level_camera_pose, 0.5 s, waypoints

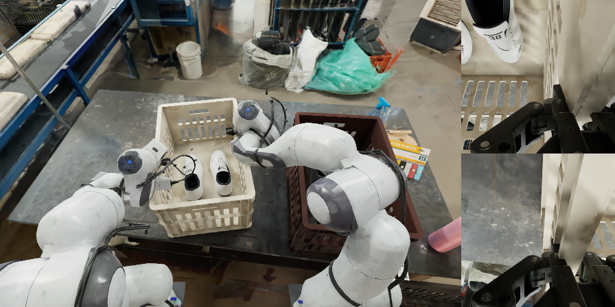R 21 838 761, -6 87 49, -99 0 -12, 14. L -326 842 601, -7 82 57, -99 0 -12, 14. Camera 1112, -2 79 61, 100 2 0
R505710440494587549401500488014 L418711400493582557401500488014

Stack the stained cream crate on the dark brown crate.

R505705440494587549401500488000 L418707400493582557401500488000
